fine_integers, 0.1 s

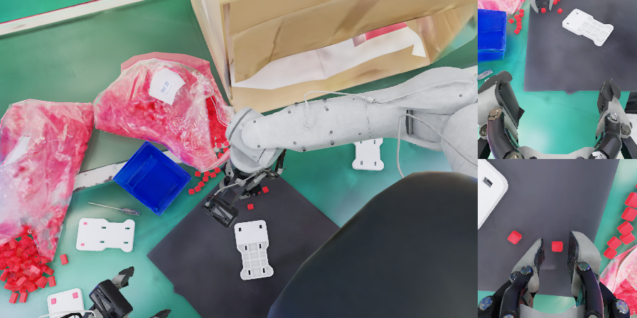R 369 -103 14, -5 27 -96, 98 19 0, 27. L 318 169 125, 3 -90 -44, -100 -3 0, 91. Camera 201 43 1024, 21 -19 -96, -67 -74 0
36853,-10309,1356,-18587,-22541,-2600,2734,31760,16915,12471,15638,-15153,9836,9140

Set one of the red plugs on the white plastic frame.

36876,-10327,1396,-18576,-22538,-2603,0,31766,16900,12469,15643,-15153,9840,9174
